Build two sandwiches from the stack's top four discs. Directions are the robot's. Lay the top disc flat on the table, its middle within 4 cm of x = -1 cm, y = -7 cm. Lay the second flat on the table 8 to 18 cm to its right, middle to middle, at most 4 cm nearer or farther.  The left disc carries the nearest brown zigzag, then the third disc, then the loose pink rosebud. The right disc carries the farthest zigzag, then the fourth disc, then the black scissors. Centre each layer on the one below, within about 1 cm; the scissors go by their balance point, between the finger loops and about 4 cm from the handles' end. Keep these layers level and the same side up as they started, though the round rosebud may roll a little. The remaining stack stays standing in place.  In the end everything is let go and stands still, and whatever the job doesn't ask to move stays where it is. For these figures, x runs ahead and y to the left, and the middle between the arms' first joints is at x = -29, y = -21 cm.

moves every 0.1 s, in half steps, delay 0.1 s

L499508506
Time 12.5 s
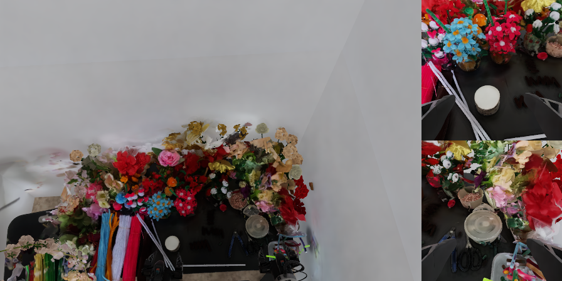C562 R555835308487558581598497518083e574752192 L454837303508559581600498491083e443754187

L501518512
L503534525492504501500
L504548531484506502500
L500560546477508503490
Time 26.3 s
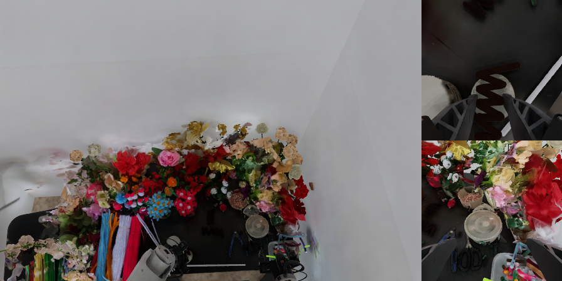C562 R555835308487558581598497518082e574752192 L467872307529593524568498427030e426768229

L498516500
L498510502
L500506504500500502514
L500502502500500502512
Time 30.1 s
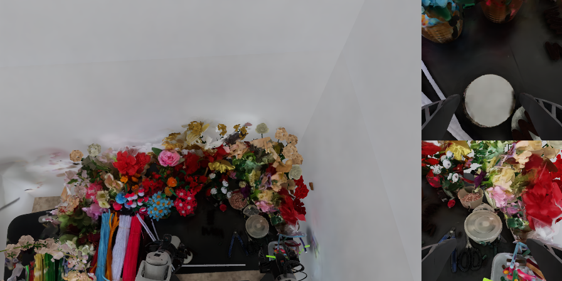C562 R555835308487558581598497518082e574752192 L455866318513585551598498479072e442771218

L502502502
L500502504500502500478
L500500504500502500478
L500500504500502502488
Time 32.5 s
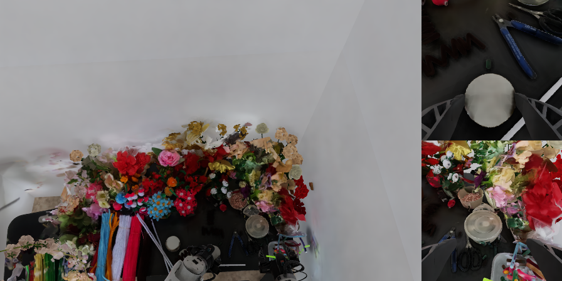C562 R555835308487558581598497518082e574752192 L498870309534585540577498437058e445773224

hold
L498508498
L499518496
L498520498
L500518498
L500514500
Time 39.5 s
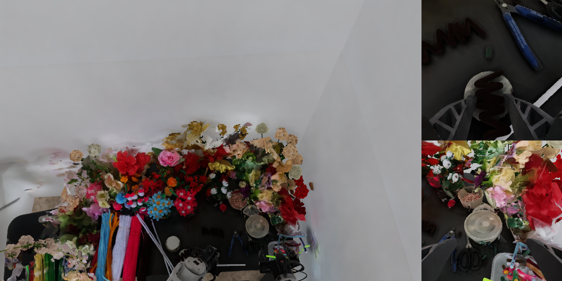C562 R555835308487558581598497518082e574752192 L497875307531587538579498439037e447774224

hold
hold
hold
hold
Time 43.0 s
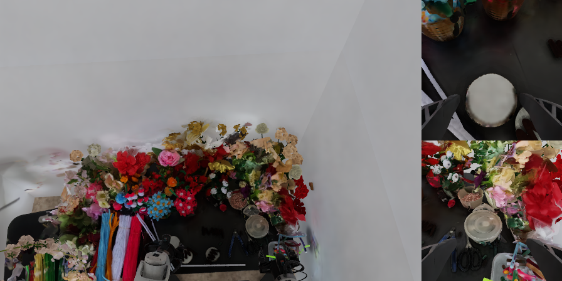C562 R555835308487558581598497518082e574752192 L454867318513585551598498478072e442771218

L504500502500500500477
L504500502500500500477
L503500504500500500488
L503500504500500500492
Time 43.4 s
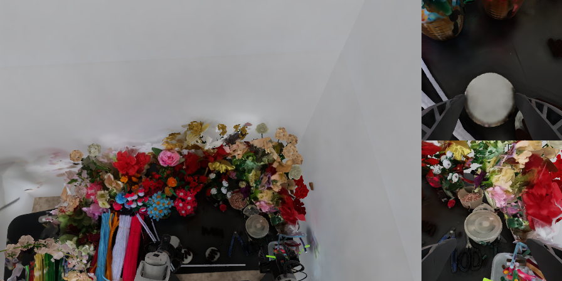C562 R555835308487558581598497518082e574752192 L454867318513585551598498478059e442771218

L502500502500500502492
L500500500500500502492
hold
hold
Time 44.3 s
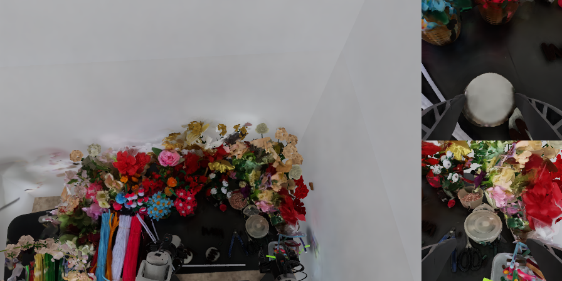C562 R555835308487558581598497518082e574752192 L457864317513585551597498477059e442771216

L554508450500510500490
L550514456500510500490
L536516466500510500490
L519516478500508500490
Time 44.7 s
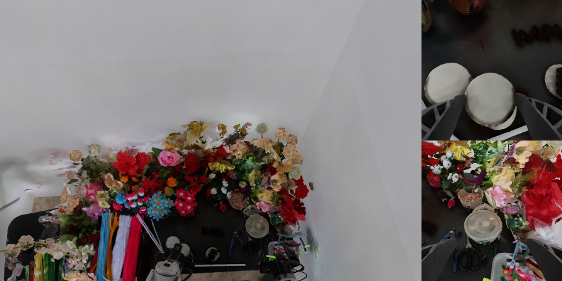C562 R555835308487558581598497518082e574752192 L468866308517585550595498470059e444769211

L508516485500508500490
L499510494
L498504498
hold
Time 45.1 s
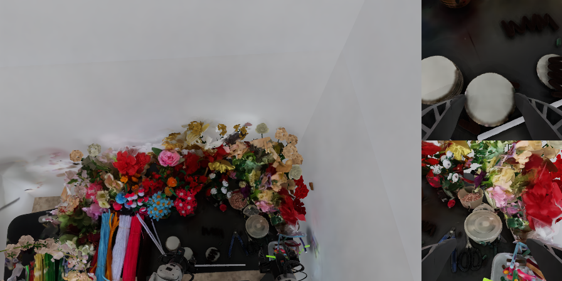C562 R555835308487558581598497518082e574752192 L469868306519585549594498467059e443769211

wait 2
L498508500
L497518496
L497520496
L498520498
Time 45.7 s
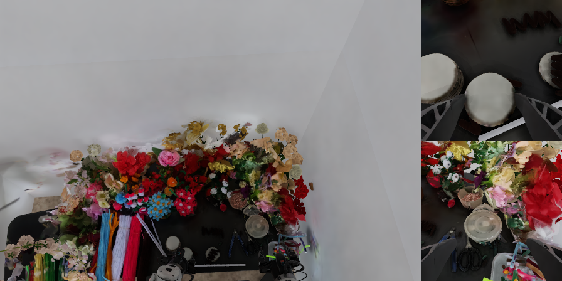C562 R555835308487558581598497518082e574752192 L468870306519585550594498466059e443769211

L502514500
L502510498
L502504500500500500514
L500502502500500500512
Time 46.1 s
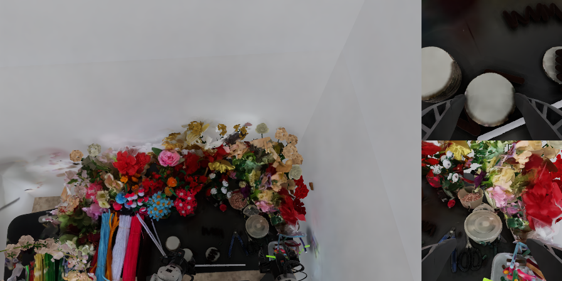C562 R555835308487558581598497518082e574752192 L468873306519585550594498466060e443770213

L500500500500500500507
hold
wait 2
L502492500
L502486500
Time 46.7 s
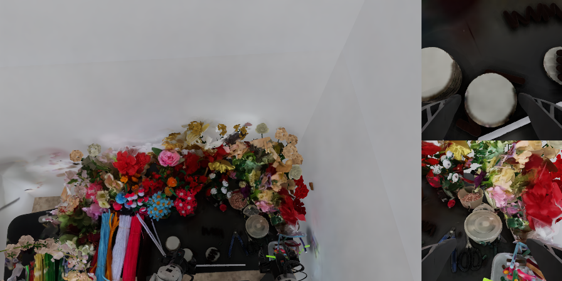C562 R555835308487558581598497518082e574752192 L468872306519585550594499466069e443770212

L498472500500498500500
L494460499498494500500
L480454518500492500500
L466454534502492500500
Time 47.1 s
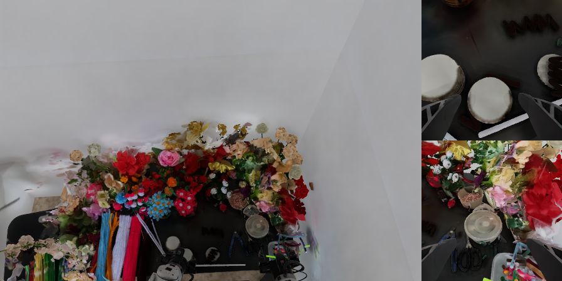C562 R555835308487558581598497518082e574752192 L468866306518585549595498469069e443769210

L452474543500492500500
L450492548500492500500
L454502543502492502500
L464506530500492502500
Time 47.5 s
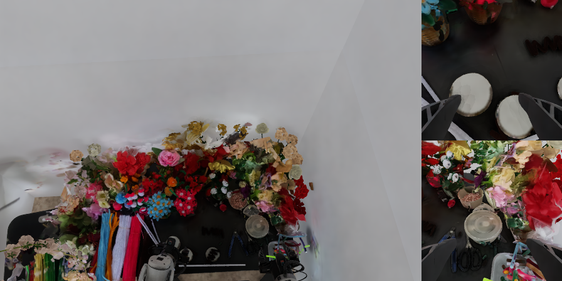C562 R555835308487558581598497518082e574752192 L459862315515585551597498474069e441770213

L477504519500494500500
L486502512500494500500
L495502505
hold
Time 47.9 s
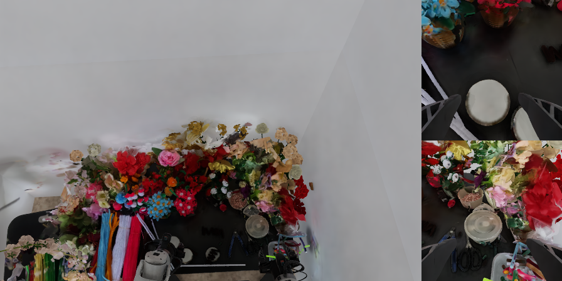C562 R555835308487558581598497518082e574752192 L455862319513585551598499478069e441771216

hold
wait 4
L498510500
L498520500
L500524498
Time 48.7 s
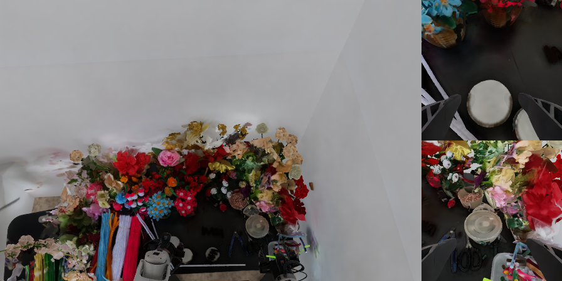C562 R555835308487558581598497518082e574752192 L454864319512585551598499479069e442771217

L502524498
L500518500
L500510500
L502504500
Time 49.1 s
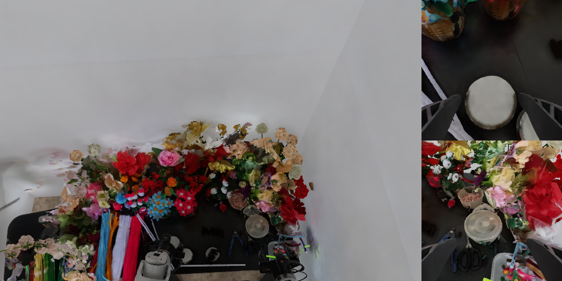C562 R555835308487558581598497518082e574752192 L454868319512585551598499479069e442772219

L504504500
L502502500500500500480
L502500500500500500480
L502500500500502500489
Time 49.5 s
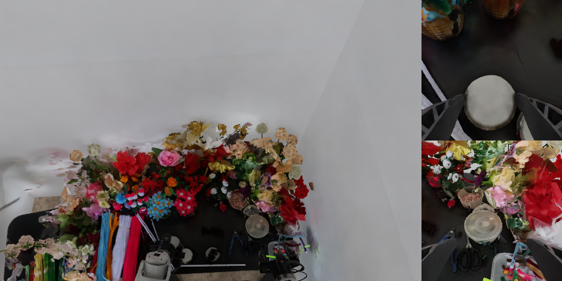C562 R555835308487558581598497518082e574752193 L454868319512585551598499479060e442772219

L502500500500502500491
L500500500500500500491
L500500500500500500491
hold
R493506509 L502488500
R484512516 L506476499
R468522534496500500500 L533478490500508500490
R456530547492500499500 L561486481500516500490
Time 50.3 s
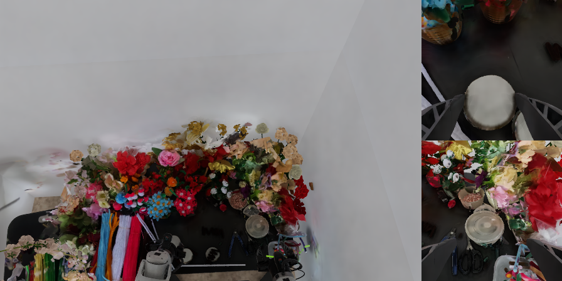C562 R553837310487559580598497518082e572755195 L456865319513585551597499477060e442771218

R437538571492500501460 L598498472500526500490
R423550581490500501460 L619508466500532500490
R416550590488498501471 L625512465500534498490
R418550591486498500490 L617512468500534498490
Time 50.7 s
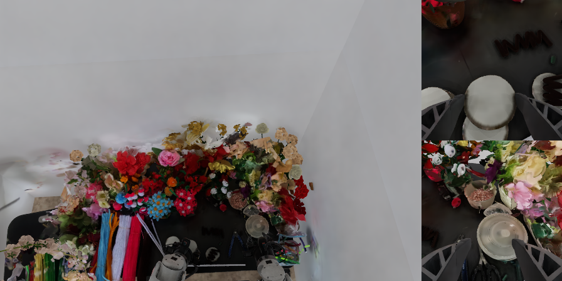C562 R540847323487565575598498518046e565766209 L477865313522585548591499459060e443771217

R420548591486498498500 L593508477500534498490
R419550589484498498500 L575506481498534498490
R421548587484498498500 L544506489500526502490
R425546585486500498500 L527504493500522500490
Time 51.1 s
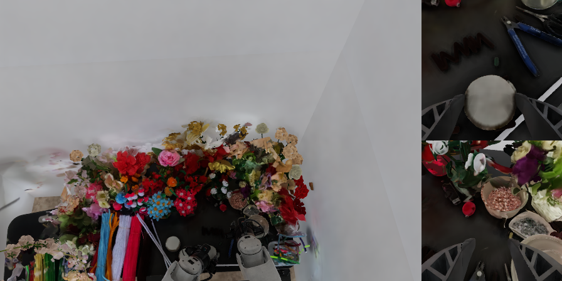C562 R524858340487574566598499520040e554774232 L495867308534585541578498438060e443772221

R439538571486500498500 L510502497500512500490
R451530556488498501500
R471520537490500499500
R483512522490500499500
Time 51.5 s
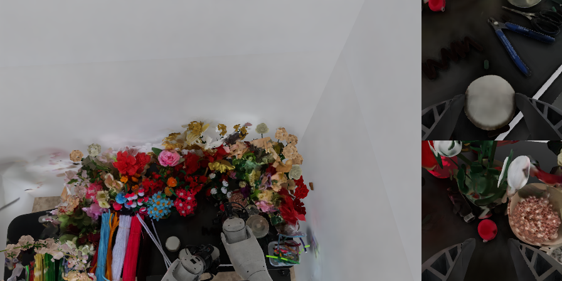C562 R512866354488580558598500520040e544773253 L497867308537585538574499432060e442773223

R493506511
R499500506
hold
hold
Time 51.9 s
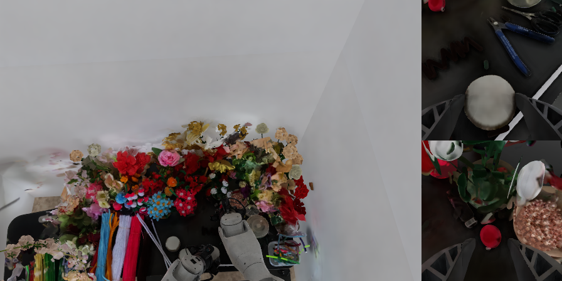C562 R511867355488582556598500520040e542771260 L497867308537585538574499432060e442773223

hold
R495514507501504506500 L500510498
R492530515501506510500 L500518498
R494536517499504506500 L498520500
R496534520500504504500 L498520502
R496522514 L500514502
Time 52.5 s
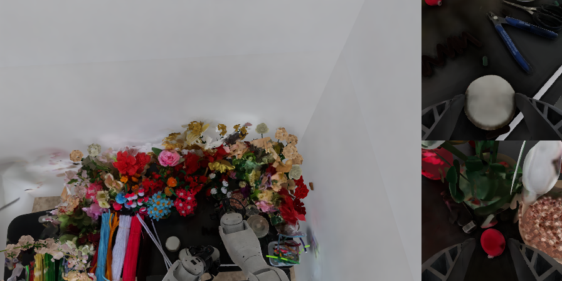C562 R509873359485580558598506516040e540768267 L497871307537585538574499432060e443773224

R499514506 L500508500
R500508504 L500502502500500500514
L500502502500500500512
R500500502500500500469 L502500502500500500507
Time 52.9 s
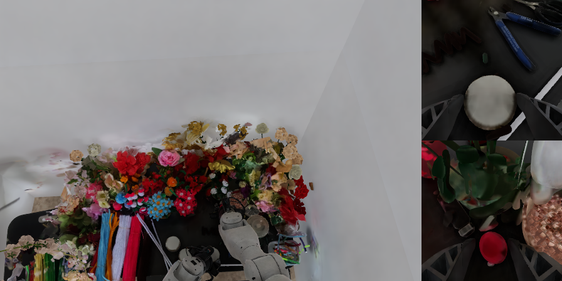C562 R509875360486581557598506516040e539764275 L497872307536585538574498433067e444773225

R498500500500500500469
R498498500500500500482
R500500500500500500494
R502502498500500500495
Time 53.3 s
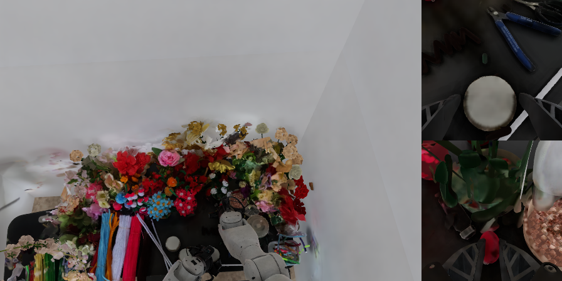C562 R509875360485581557598506516014e539764275 L497873307536585538574498433071e444773225

R502502496
R502502496
R502504498500500500505
R502502498
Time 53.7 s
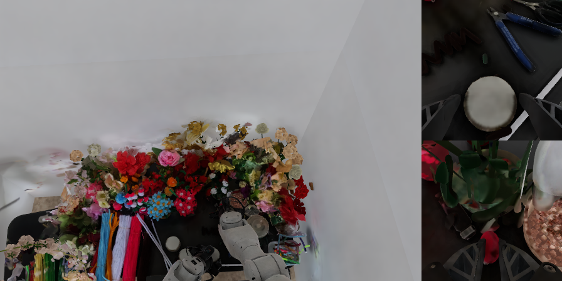C562 R509875360485580558598506516013e539764275 L497872307536585538574498433071e444773225

R502502496
R502502496
hold
hold
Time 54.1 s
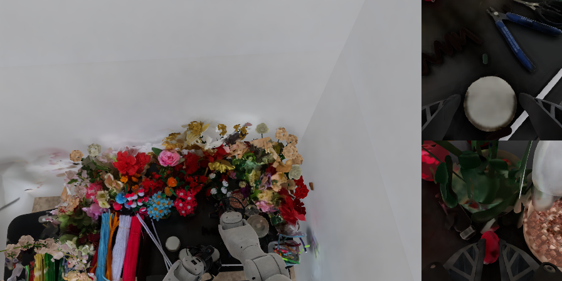C562 R509875360485580558598507516013e539765273 L497872308536585538574498433071e444773225

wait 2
R503492492 L498486500
R504482486 L498472500
R488464470502488500500 L470462496502496498500
R473450460504478500500 L442456493502490498500
R443458439506470503500 L401460490502484498512
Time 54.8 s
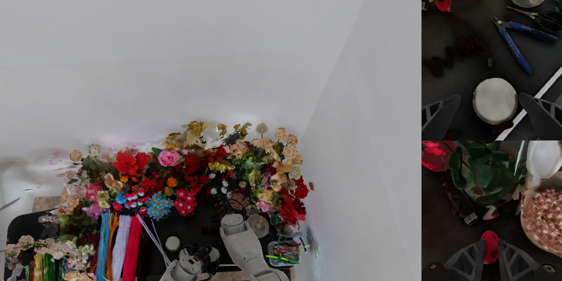C562 R509871354483582555597505522013e542770262 L493866308536585539575499434071e440771221

R417468423504462502500 L382462490502482496512
R406478416502456502500 L364470489502480498507
R407480420503452504500 L370468490504478499500
R412486415502450502500 L372470488504478499500
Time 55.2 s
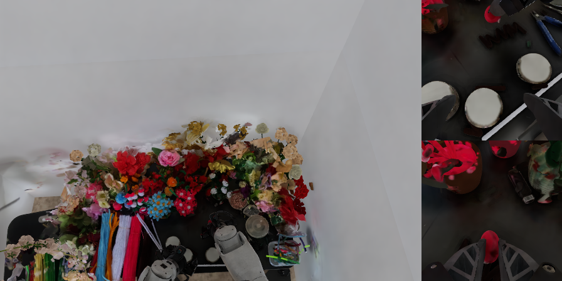C562 R492867334466581547585506552012e547774247 L464858306530583547585499447082e429764210

R414488413502448502500 L377470487502478498500
R416488415504450502500 L399476490502478498500
R423490418504452502500 L420482492504480499500
R434492431501454504500 L451490492502486498500
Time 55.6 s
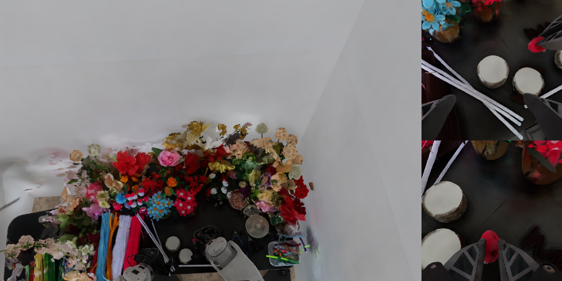C562 R478866317453582533564506576012e551775244 L444853305524582552592498460082e425759204

R448492449502458502500 L468494494502488500500
R465490476504466500500 L486496498500492500500
R473490489504472502500
R488492503502484502500
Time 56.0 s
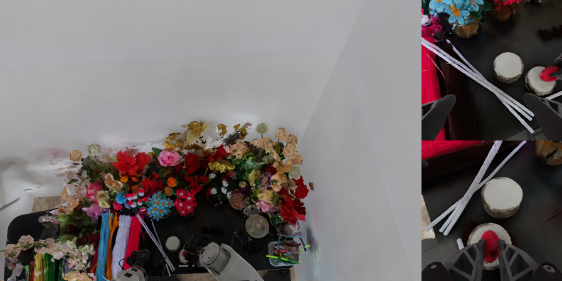C562 R470866306444581518539506592012e554774247 L439852304521581554594499467082e425758202

R491492507
R491490507
R491492505
R491490507
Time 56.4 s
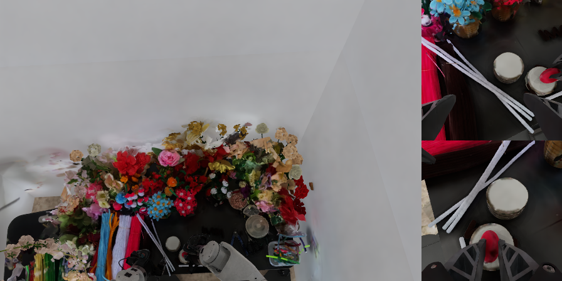C562 R470866306444581516537506593012e554774249 L439852304521581555594498467082e425758202

R491490507
R493492505
R496496503
R496498501
hold
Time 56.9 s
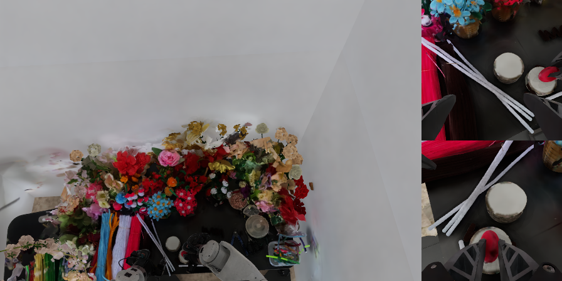C562 R469866307444581517536506593012e554774249 L439852304521581555594498467082e425758202

hold
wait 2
R499508496
R497516492
R499520492
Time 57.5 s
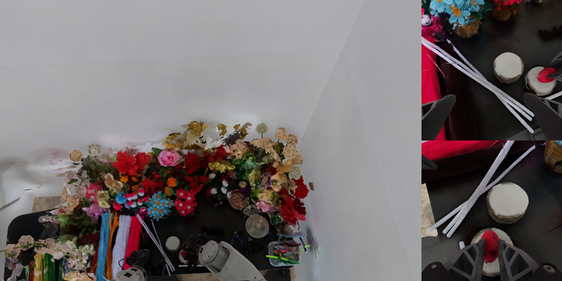C562 R468866306443581517536506593012e553774249 L439852304521581555594498467082e425758202

R501518494
R502512498
R502508500
R500504502500502500527
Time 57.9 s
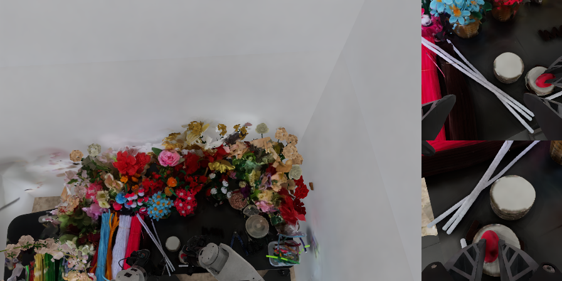C562 R468870305443581516536506593012e552774249 L439852304521581555594498467082e425758202

R500502502500502500527
R500500502500500500516
hold
hold
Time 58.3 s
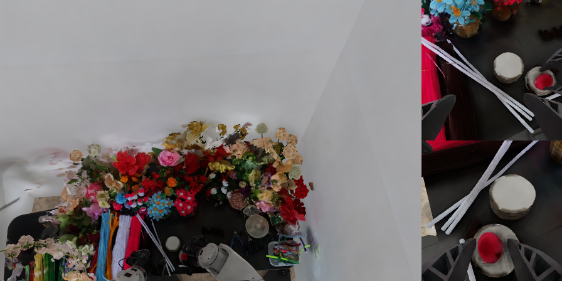C562 R468870305443581517536506593038e552774250 L439852304521581555594498467082e425758202

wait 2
R502488500
R502476500
R520464502500508498500
R540458503499516496500
